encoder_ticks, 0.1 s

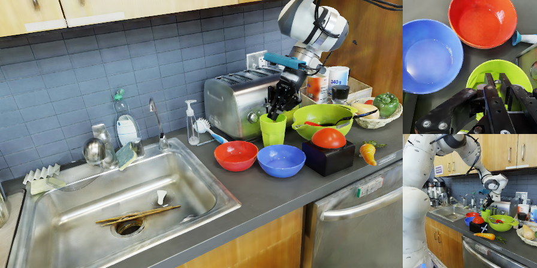R joints 0 23 -6 -111 45 125 51, 621 47 126, 6 55 -83, 100 3 9, 13. Camera -25 587 481, 83 -36 -43, -45 -89 -12
2043,2309,1975,789,2556,3465,2627,13

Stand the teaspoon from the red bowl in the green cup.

2042,2320,1977,800,2557,3468,2626,0
